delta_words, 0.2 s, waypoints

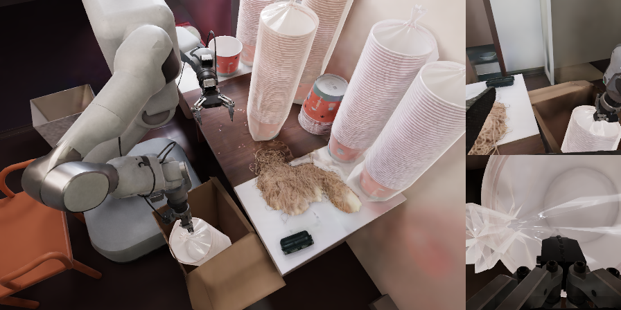R -128 1012 323, 22 92 -32, -22 37 90, 0. L -37 699 595, 21 16 -97, -98 0 -21, 100. Camera 919, 2 83 56, 100 -2 0

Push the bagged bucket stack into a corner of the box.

R left 14 down 4 away 18 tipaway 2 tipleft 1 L right 0 tipaway 0
